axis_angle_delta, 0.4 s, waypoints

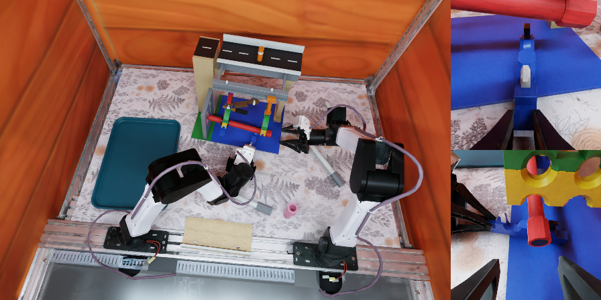R 387 -164 94, 17 91 -37, 99 -16 7, 49. L 339 -40 26, 90 -28 -34, -29 -96 0, 17. Camera -135 19 940, 47 2 -88, 8 -100 2

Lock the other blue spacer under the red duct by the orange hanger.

right position: 0.3 0.6 0.3; rotation: 0.81 -0.33 0.49 2.1; gripper: 4.9
left position: 0.0 0.0 0.0; rotation: -0.23 0.28 -0.93 0.1; gripper: 0.0
